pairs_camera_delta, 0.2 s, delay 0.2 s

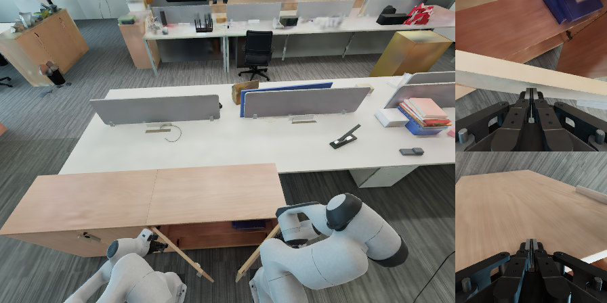R 274 534 1095, -45 53 72, -71 28 -65, 1. L -374 563 1083, 44 38 82, 84 15 -52, 1. Camera 1558, -2 -62 -78

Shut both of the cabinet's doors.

R: position x=-38 y=-27 z=+23 rotation rx=-0.5 ry=+7.3 rz=+14.7 grip=-1 | L: position x=+38 y=-39 z=+33 rotation rx=-0.3 ry=-4.0 rz=-14.5 grip=-1
